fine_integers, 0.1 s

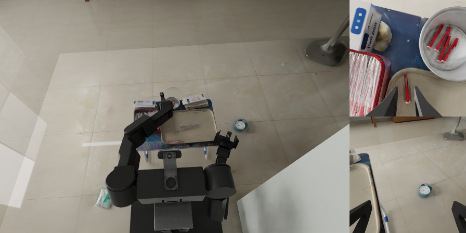R 388 -371 86, 88 -38 -30, -40 -92 0, 99. L 613 43 78, 42 12 -90, 25 -97 -1, 20. Camera -197 -27 1294, 52 0 -85, -4 -100 -2
38781,-37140,8648,23047,-4824,16980,9910,61261,4341,7832,-29713,-3739,-6782,2002

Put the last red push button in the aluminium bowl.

38782,-37116,8636,23045,-4825,16975,9906,59716,3715,6073,-29815,-5026,-5870,2385
